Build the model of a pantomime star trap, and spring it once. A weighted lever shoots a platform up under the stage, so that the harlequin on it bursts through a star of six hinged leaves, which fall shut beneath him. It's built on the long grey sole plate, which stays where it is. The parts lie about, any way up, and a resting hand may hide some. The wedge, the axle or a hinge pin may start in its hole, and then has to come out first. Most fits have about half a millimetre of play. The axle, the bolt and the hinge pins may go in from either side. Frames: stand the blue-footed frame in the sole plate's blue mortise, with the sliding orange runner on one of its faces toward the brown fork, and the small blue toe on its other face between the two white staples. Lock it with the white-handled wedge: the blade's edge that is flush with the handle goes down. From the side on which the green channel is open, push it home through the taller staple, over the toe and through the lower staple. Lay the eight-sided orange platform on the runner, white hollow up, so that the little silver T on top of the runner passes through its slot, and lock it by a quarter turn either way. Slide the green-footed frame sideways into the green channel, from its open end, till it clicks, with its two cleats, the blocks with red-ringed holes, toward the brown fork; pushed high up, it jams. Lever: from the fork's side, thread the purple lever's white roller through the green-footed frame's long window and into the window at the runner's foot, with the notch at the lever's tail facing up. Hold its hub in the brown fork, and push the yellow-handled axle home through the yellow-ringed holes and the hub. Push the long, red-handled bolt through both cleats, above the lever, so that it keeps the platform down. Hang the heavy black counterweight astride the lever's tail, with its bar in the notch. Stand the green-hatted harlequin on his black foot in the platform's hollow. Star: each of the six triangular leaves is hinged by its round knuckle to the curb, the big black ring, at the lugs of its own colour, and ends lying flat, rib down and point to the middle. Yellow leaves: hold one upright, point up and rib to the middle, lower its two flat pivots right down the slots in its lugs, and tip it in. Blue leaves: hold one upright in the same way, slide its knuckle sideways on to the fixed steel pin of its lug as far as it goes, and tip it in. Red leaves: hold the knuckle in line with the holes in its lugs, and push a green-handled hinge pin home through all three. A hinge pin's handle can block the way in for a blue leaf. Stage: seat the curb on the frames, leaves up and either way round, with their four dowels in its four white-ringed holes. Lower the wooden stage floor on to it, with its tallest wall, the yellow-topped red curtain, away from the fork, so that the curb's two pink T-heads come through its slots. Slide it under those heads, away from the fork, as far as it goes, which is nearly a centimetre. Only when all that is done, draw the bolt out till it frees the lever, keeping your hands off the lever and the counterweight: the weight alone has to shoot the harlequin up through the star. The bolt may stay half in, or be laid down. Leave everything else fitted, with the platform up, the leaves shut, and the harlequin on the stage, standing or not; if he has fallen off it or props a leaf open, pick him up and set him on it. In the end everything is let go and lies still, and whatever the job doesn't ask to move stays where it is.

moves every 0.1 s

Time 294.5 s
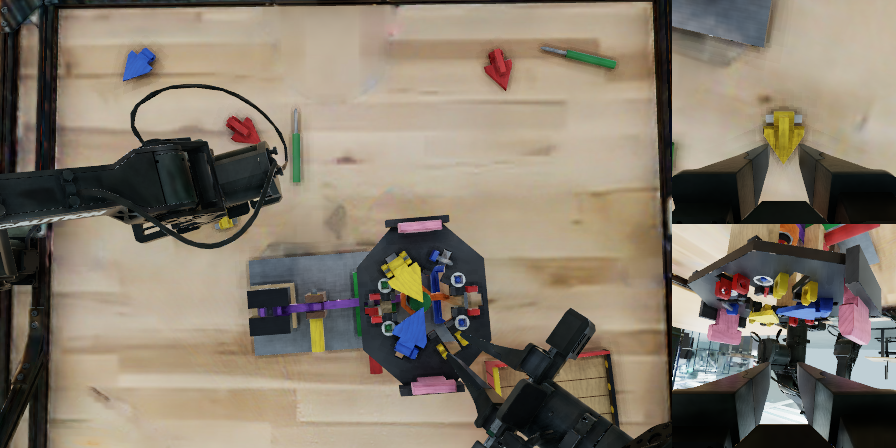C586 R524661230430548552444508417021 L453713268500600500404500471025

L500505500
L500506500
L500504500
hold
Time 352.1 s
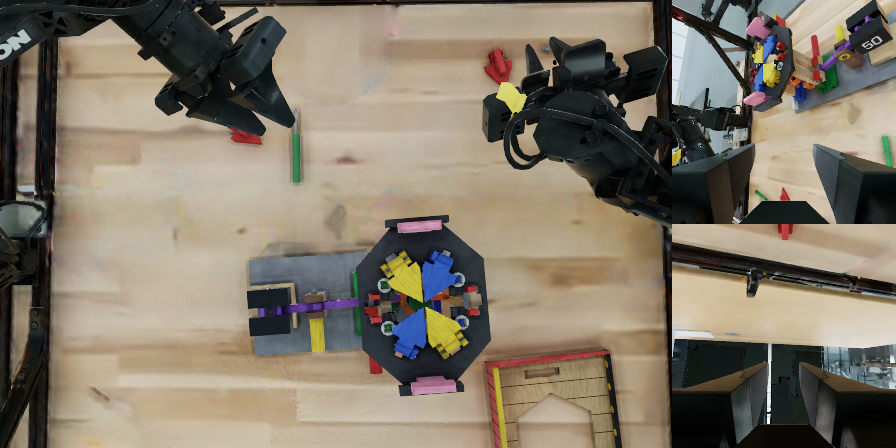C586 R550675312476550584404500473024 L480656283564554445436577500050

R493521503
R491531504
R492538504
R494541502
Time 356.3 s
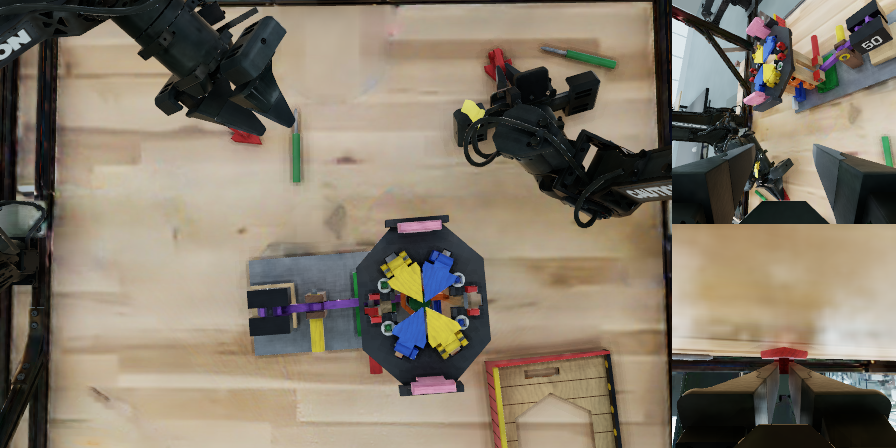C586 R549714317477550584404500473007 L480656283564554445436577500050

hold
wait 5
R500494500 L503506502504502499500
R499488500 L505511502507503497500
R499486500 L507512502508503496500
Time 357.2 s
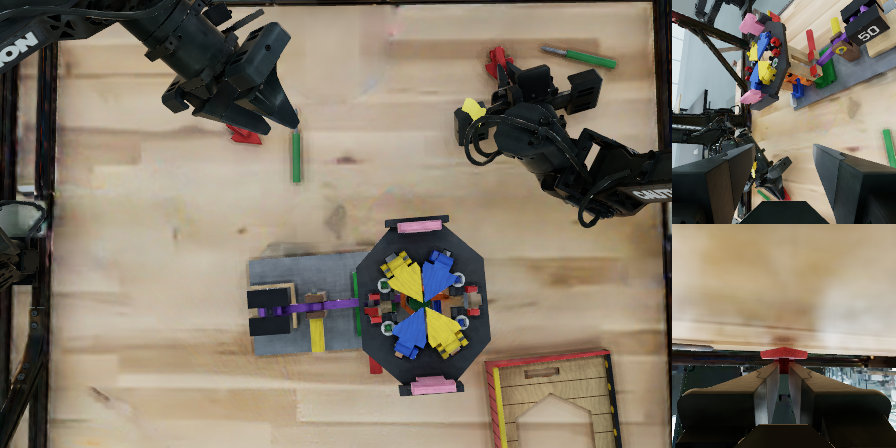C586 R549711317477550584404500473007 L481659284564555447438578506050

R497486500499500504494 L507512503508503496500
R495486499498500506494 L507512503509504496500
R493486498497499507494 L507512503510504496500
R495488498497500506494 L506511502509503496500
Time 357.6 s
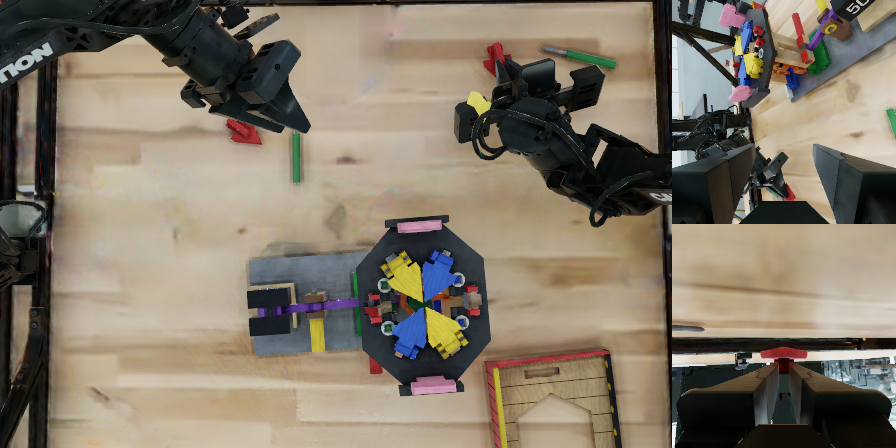C586 R547706317473550582404494473008 L483663284564558449442580517050

R494492497497500508494 L506511502508503496500
R492494497496500510494 L507512503509503496500
R491495497495499511494 L507513503510504496500
R492496498496500508494 L506511502508503497500
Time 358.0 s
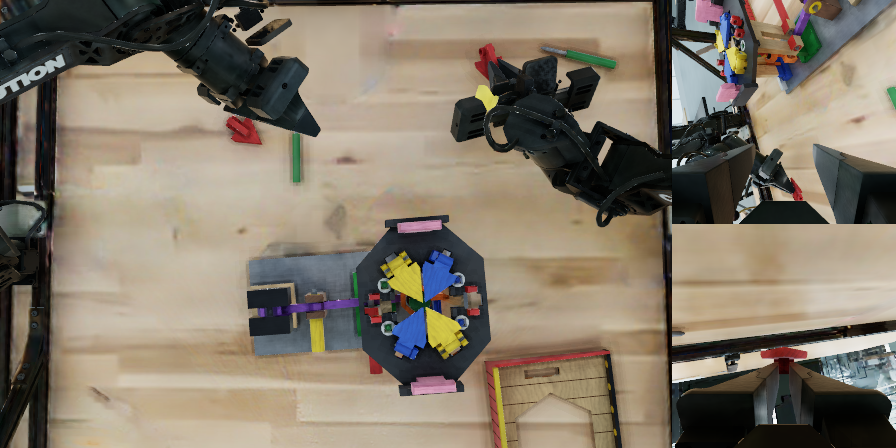C586 R544704316466551579406479473008 L486669285565560454448580530050

R493498498496500508494 L506510502508503496500
R491497497496500510494 L506511502509503495500
R491498496495500511494 L507513502510504495500
R493498497496499508494 L505509501508503497500
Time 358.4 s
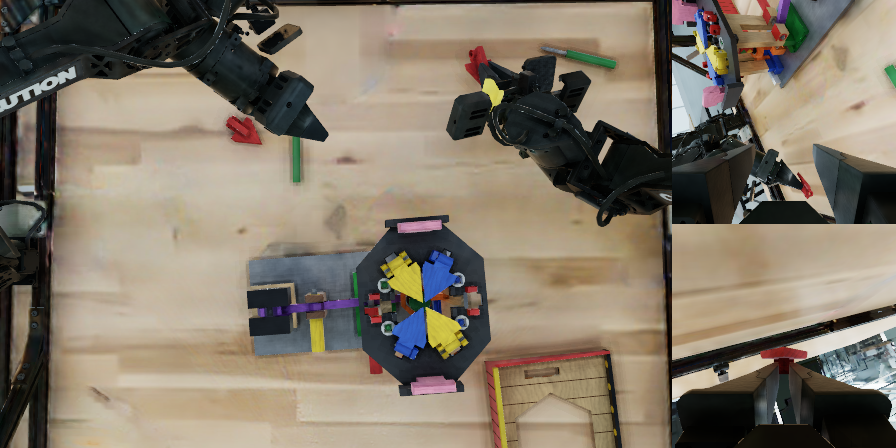C586 R540703315460551576409466475008 L488674286567561458455578542050

R493499497496499508494 L506509501508503497500
R491498496495500509494 L507512502510503496500
R489498495493500511494 L508513502511504495500
R493499497496500507494 L505508501507503497500
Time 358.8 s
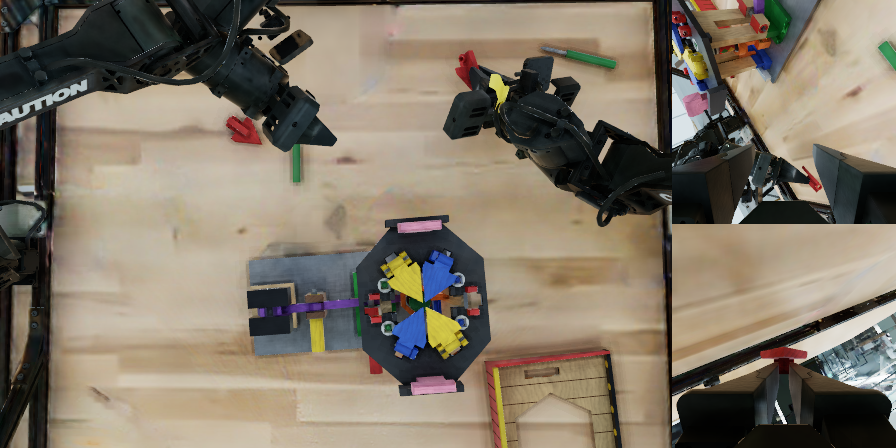C586 R538703313454551573414455478008 L491678286568563463460575553050

R493499497496499507494 L504507501508502496500
R491498496494499509494 L506510501510503495500
R491499496493499510494 L507512501511504495500
R489498494492499512494 L508511501512504495500
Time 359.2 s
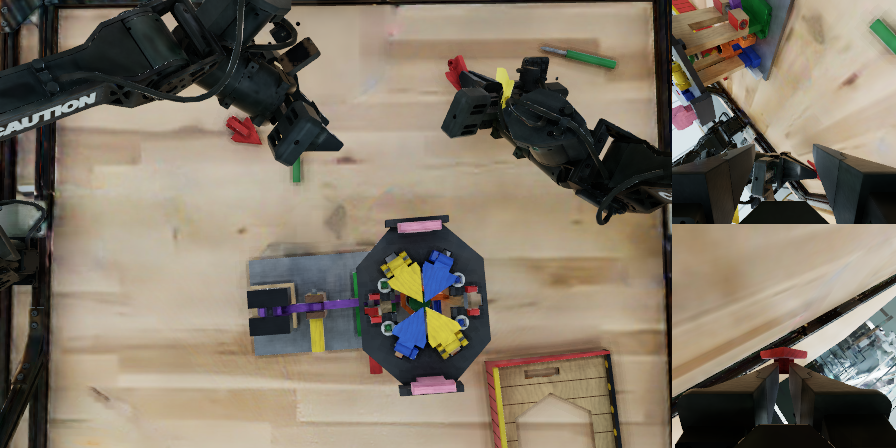C586 R534702312447550568420443481008 L493681286570563467467570563050

R489497494492499512494 L507512501513504494500
R491498494493499510494 L506510500511503495500
R490497494492499510494 L506511500512503495500
R489497493490499512494 L508511500514504494500
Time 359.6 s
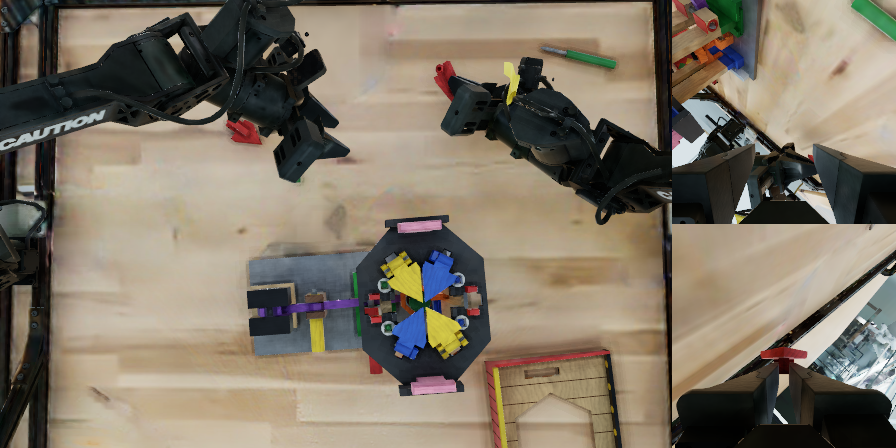C586 R530701310440548563430430486008 L495686286573563474475561575050

R491497494492499510494 L506508500511503495500
R491496494492499510494 L505506500511503495500
R490496492491498510494 L505509500513503494500
R492497494492499509494 L505507499511503495500
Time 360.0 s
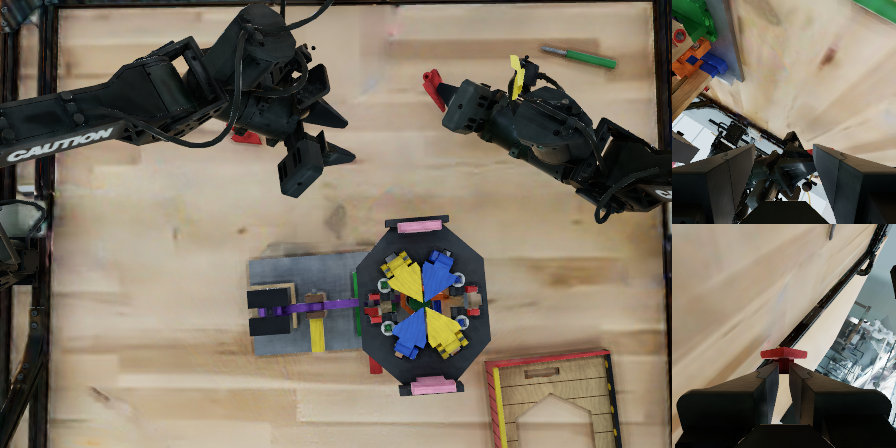C586 R525700306430546555443418496008 L498690286577560481485547587050

R492496494491498509494 L505506498512503495500
R490495492490498510494 L505506499514503494500
R492496493492498508494 L503506499511502496500
R492495492491498509494 L503505499511503495500
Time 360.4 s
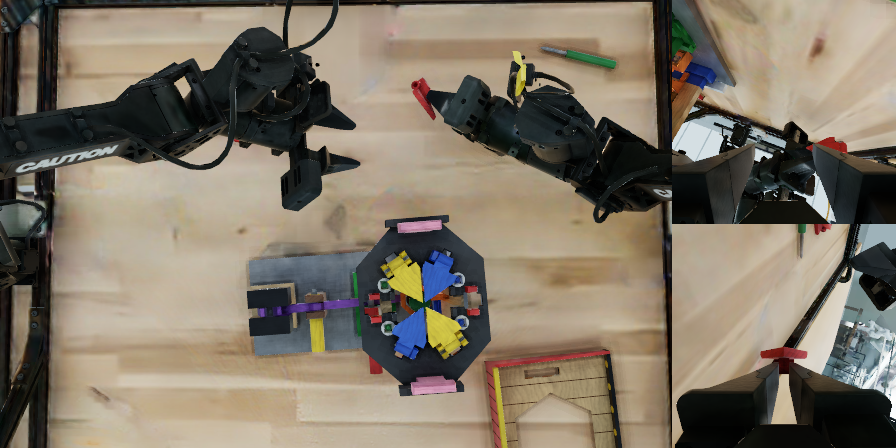C586 R522698303424543549453412505008 L499693285581558487491533594050

R491495491490498510494 L503505498513503494500
R493496492491498508494 L502504498511502495500
R493496492491497507494 L502503497511502495500
R493495491489497508494 L502503497513502494500
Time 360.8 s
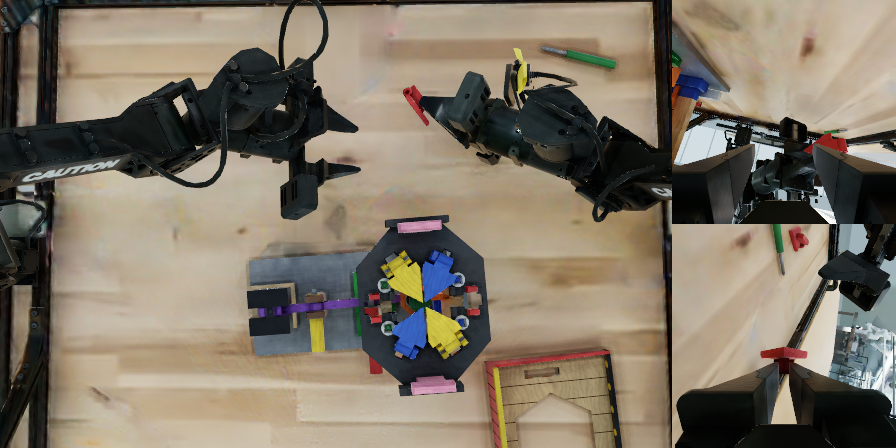C586 R519696300418540541463408516008 L500694284585553493497519598050

R493495492490498508494 L502502498511502495500
R493495492490498508494 L500501498512501495500
R493494491489497508494 L499501497513501494500
R495495492490497507494 L499502496511501496500
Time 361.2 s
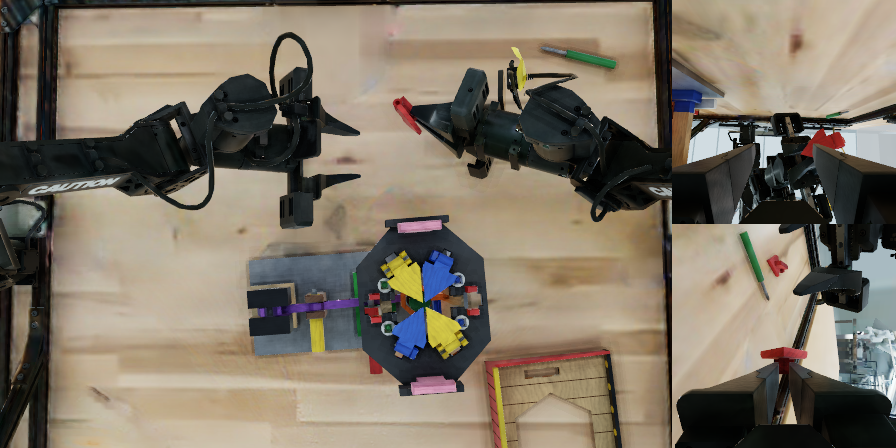C586 R516694297412535533474408529008 L500695283588547500500501600050

R495494491490496507494 L499499498512501495500
R494493489489496507494 L498499496513501494500
R495495491490497506494 L498499496511501495500
R495495491489496506494 L496498496512501495500
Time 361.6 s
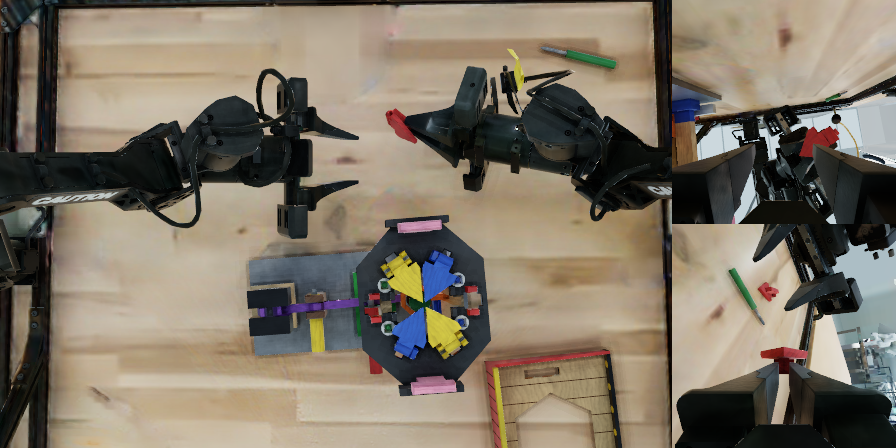C586 R514692293408532525480411540008 L500695282591541504501487599050

R495493489488495507494 L495497495513500494500
R495494490490496505494 L496497496511500495500
R496494490490496505494 L495495496511500495500
R496493490488495505494 L493495495513499494500
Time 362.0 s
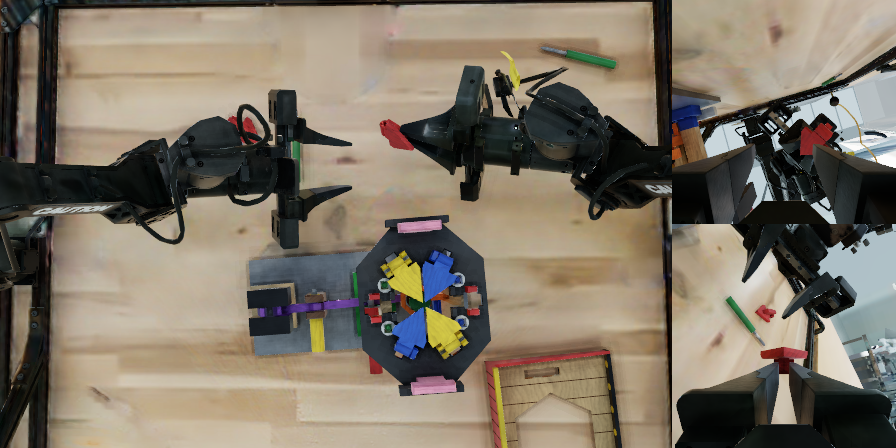C586 R512690289405527515485416553008 L498693280594532510501470595050

R497494490489495505494 L494496496511499495500
R498494490489495504494 L494493496512499494500
R498494489488495504494 L492492496513499494500
R498494490490495504494 L493493496511499495500
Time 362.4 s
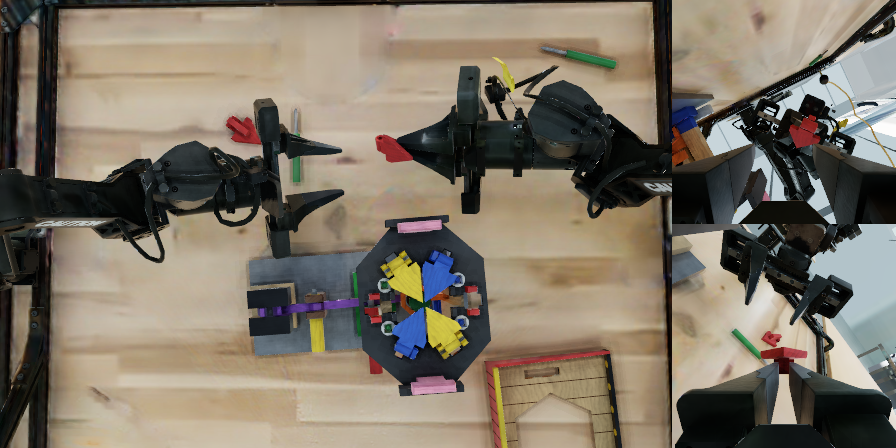C586 R511687285403522504486425565008 L495690278596522515496453588050

R498493490489495504494 L494492497511498495500
R499493489489494503494 L493490497511498494500
R499494489489495503494 L494491496511498494500
R499497495494497502494 L501492499509498495500
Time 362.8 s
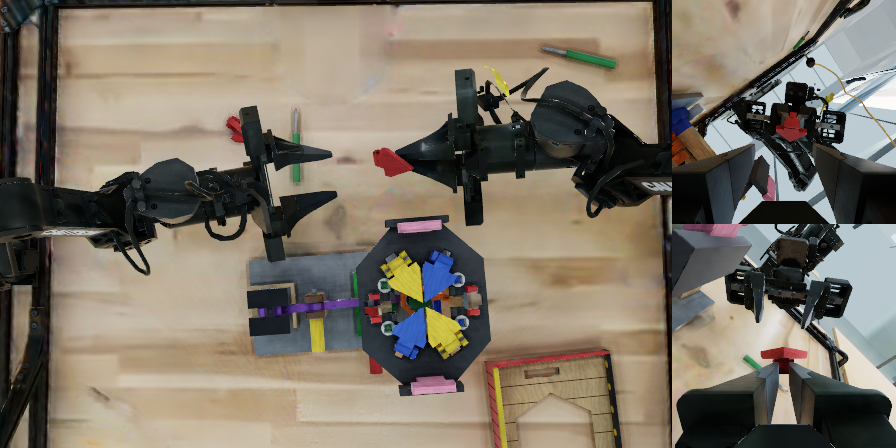C586 R510685280402517495485435574008 L493687277597512520491441580050

L507494500507499496500
L508494501506498497500
L507494501505498497500
L507494501505499497500
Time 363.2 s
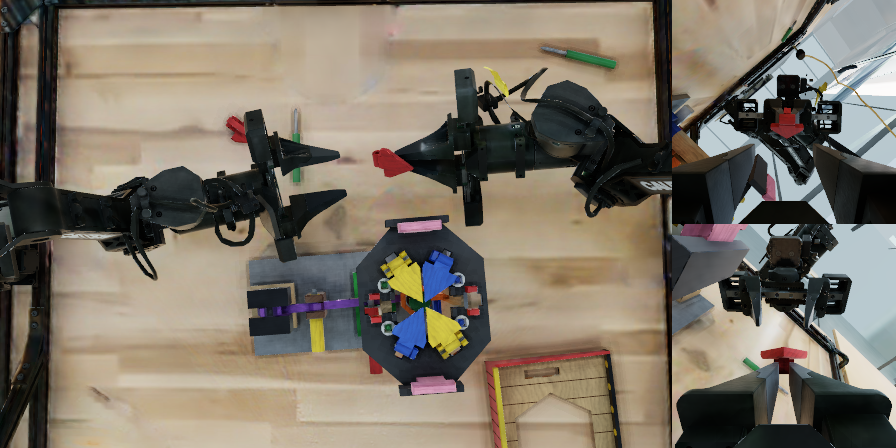C586 R510684280402517494485435575008 L496685277597506522487436575050

L504496501503499498500
L504498501
L505500501
L506500502
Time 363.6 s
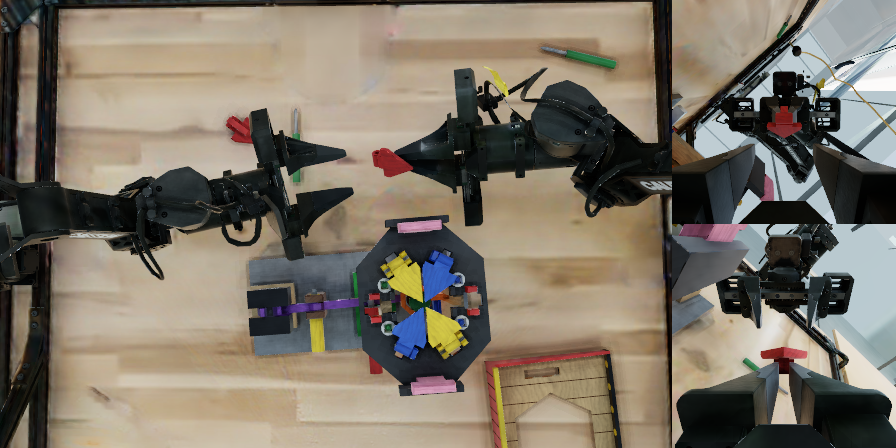C586 R510684281402517494485435574008 L498684277597504523485435574050

L505500502
L505500502
L505499502
L505500502
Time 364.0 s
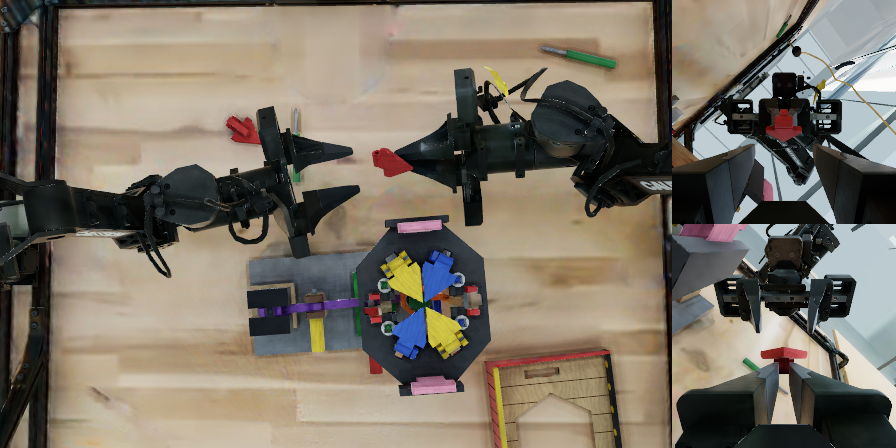C586 R510684281402517494485435574008 L500684278597504523485435574050

L505500501
L505500501
L505499502
L505500502
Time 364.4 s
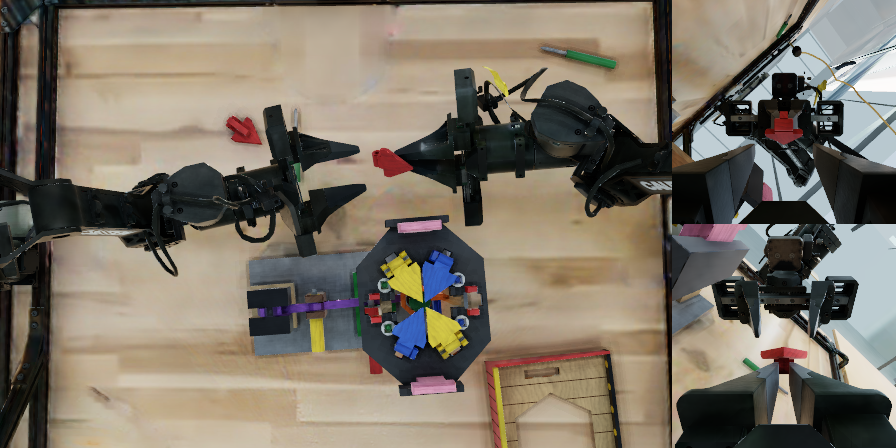C586 R510684281402517494485435574008 L502684278597504523485435574050

L505500501
L505499501
L503500500
hold
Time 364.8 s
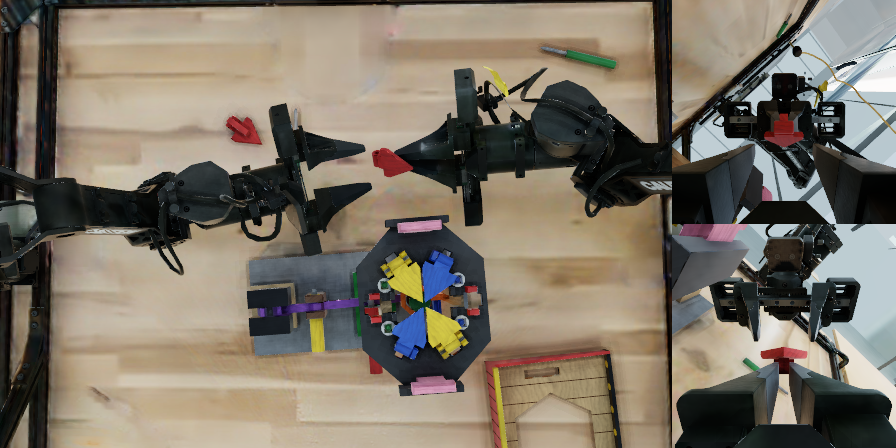C586 R510684281402517494485435574008 L503684278597504523485435574050

hold
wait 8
L502500501
L504500502501500499500
L504500501
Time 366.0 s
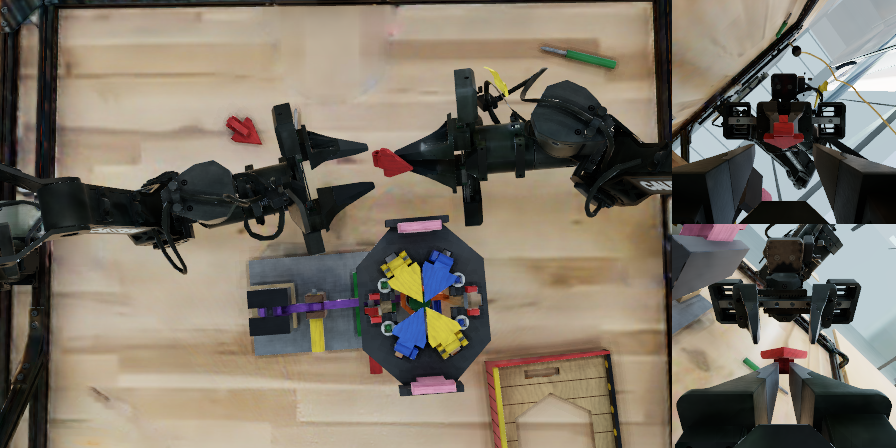C586 R510684281402517494485435574008 L504684279597504523485434574050

L504501501501501498500
L505500500
L505500501501500499500
L505499501
